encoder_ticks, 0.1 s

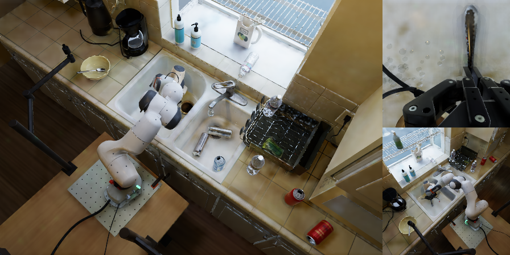R joints -11 55 32 -94 -23 129 53, 574 215 -224, -26 11 -96, 40 92 -1, 8. Camera -113 -530 1410, 35 28 -89, 64 -77 1
1925,2673,2412,976,1792,3512,2649,8

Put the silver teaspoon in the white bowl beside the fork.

1901,2618,2442,951,1823,3476,2651,0
